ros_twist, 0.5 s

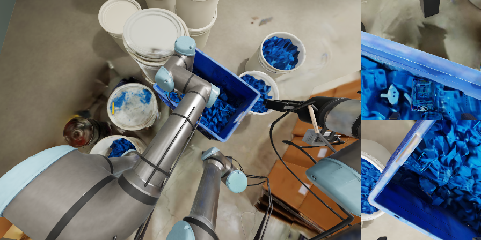R 379 -289 927, 47 1 -88, 1 100 2, 87. L 490 69 692, -20 1 -98, 32 95 -6, 65. Camera 248 74 1308, 13 1 -99, 2 -100 -1

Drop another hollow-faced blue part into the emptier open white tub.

right_twist: {linear: {x: 0.000, y: 0.000, z: 0.000}, angular: {x: 0.00, y: 0.00, z: 0.00}}
right_gripper: {position: 0.087}
left_twist: {linear: {x: -0.008, y: 0.003, z: -0.037}, angular: {x: 0.00, y: 0.00, z: 0.00}}
left_gripper: {position: 0.065}
